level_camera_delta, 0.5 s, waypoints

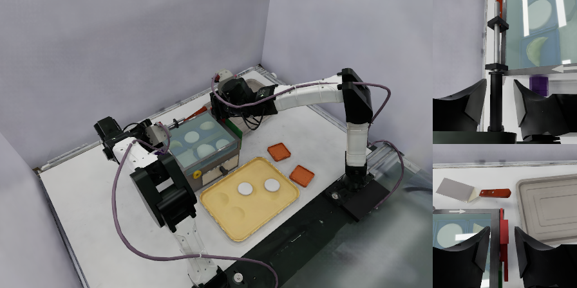R 6 710 779, -51 44 74, 82 0 57, 40. L -223 730 661, 49 40 78, 46 63 -62, 46. Camera 903, 0 76 65, 100 0 0

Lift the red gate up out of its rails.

R500494500500499501460 L500492502502501500499
